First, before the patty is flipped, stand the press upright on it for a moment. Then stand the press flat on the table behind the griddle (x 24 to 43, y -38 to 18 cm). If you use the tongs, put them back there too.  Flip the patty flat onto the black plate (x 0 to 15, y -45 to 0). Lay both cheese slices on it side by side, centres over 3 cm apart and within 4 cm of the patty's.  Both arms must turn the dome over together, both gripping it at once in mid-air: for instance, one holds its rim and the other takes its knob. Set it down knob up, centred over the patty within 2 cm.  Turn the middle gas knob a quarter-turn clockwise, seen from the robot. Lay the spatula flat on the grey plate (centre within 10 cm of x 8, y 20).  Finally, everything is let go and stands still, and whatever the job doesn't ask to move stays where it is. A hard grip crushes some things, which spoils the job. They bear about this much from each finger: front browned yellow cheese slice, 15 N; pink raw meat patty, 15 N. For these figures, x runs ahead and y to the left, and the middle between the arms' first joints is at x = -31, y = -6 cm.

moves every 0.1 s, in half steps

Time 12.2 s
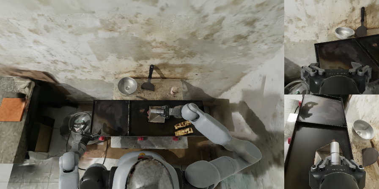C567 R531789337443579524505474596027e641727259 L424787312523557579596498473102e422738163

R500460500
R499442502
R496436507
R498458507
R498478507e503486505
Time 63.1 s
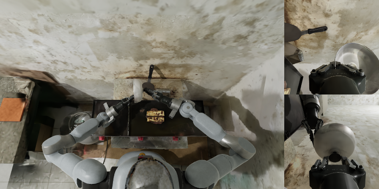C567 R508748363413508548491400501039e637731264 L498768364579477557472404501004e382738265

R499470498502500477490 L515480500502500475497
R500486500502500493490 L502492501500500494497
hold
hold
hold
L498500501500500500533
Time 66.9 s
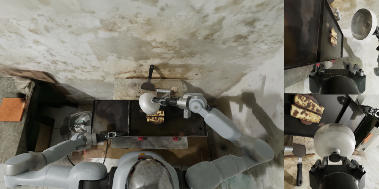C567 R525756348428562531432446450039e644711262 L476795297593530521530405502054e366702241

R509520479509488479490 L541548458499508513500
R507520480510488481490 L540548463501508510500
R505522480510488481490 L541552473500506506500
R503526479509488479490e499476511 L542556487
R501526479509488479490e499472513 L539558490499502502500e511568503
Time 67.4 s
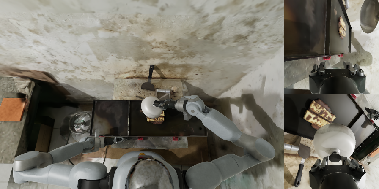C567 R527762344437572530430464439039e644708264 L486808290592536516537407500054e367712244

R504532476512488476490 L536562495e515570500
R505540470513484472490 L536560505
R498528476508488482490 L522540505
R501526479510490481490 L506516500
R506538476514486474490e491470523 L500506500
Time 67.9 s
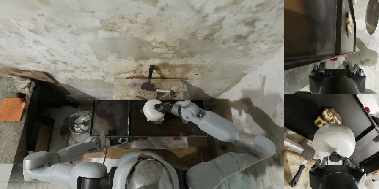C567 R529769340448579533430484430039e643704266 L491817290592537515537407500054e370723244

R502550467511482472490e489472530
R501550473512486474490
R503542479508490482490
R497536482502494491490
R500532492e492480517
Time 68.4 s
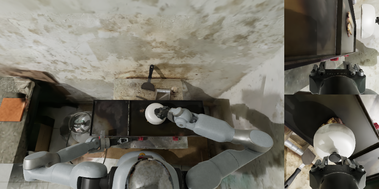C567 R529780335460584535437502423039e641701272 L491818290592537515537407500054e370723244

R498530494e492470517
R503522497499498496490
R504520499
R502516499
R502516499e493476512
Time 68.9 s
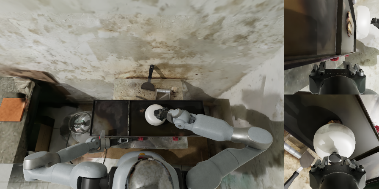C567 R529785334460585535437503422039e640698275 L492818290592537515537407500054e370724245

R500516500e491468515
R502514501501498498490
R502512499
R502508499
R502506499e496486507
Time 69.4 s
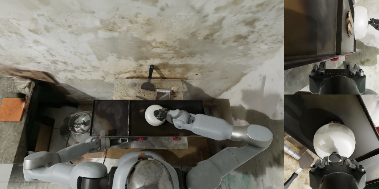C567 R529787334460585535438503422039e639694276 L492818290592537515537407500054e370724245

Re496486507
hold
hold
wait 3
R499504498
R501508498
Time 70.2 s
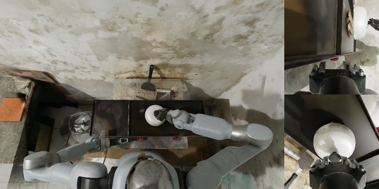C567 R529787334461585535438503422039e638692277 L492818290592537515537407500054e370724245

R502510499
R502512499e492480510
R502508499e491472513
R502506501
R501510502
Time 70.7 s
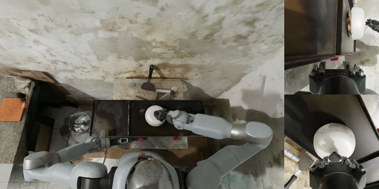C567 R530790334461585535438503422039e637689279 L492818290592537515537407500054e370724245

R500512500
R502512499e492486510
R501512502e491484513
R501510502
R502512501
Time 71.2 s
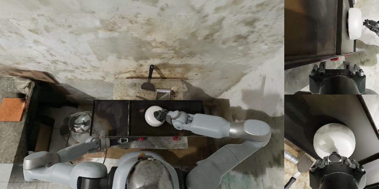C567 R530793334461585535438503422039e635688281 L492818290592537515537407500054e370724245

R502512499
R500514500
R500512500e490492511
R500512500e490490511
R500510500
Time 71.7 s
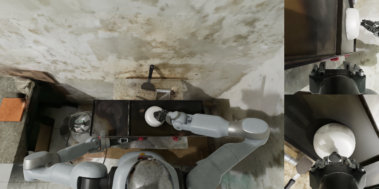C567 R529795334460585535438503422039e634687283 L492818290592537515537407500054e370724245

R502510499
R500500500
R500500500
hold
hold
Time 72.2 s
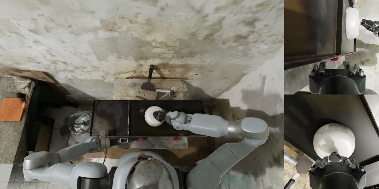C567 R529795334460585535438503422039e634687283 L492818290592537515537407500054e370724245

hold
R502502499502500499522
R502502499502500499522
R499500498501500502519
R499500498501500502506
hold
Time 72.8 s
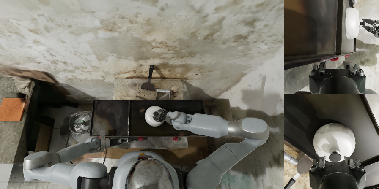C567 R529795334460585536438504422059e634687283 L492818290592537515537407500054e370724245

hold
hold
R511472493 L519506503
R521446486500502500500 L541512506
R516450492 L537506507
